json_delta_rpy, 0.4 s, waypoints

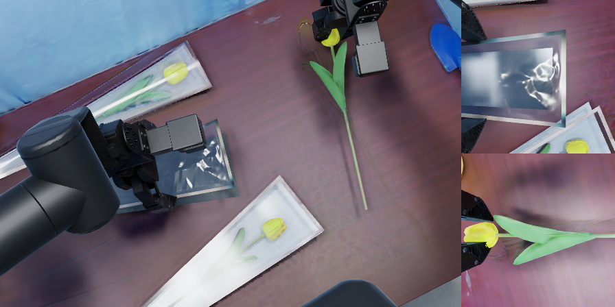R 513 -331 67, 11 -3 -99, 27 96 0, 28. L 410 28 66, -5 -28 -96, -98 21 -1, 96. Camera 162 28 1090, 22 -10 -97, -43 -90 0

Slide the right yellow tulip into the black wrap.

{"right": {"position": {"x": -30.9, "y": -5.3, "z": -2.7}, "rotation": {"roll": 0.1, "pitch": 0.6, "yaw": -18.0}, "grip": 0.19}, "left": {"position": {"x": 0.0, "y": 0.3, "z": 0.1}, "rotation": {"roll": 0.1, "pitch": 0.0, "yaw": 0.0}, "grip": 0.78}}
